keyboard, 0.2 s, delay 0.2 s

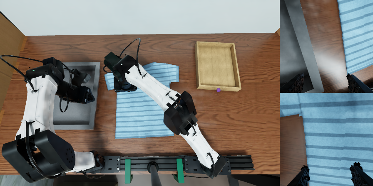R -95 709 283, -14 99 3, 99 13 11, 41. L -246 642 212, 32 95 4, 93 -31 -19, 44. Camera 799, -3 94 35, 100 3 0

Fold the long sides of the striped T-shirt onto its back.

R> a10 f12 s4 e1 j1 L> a3 r2 s13 e1 j3
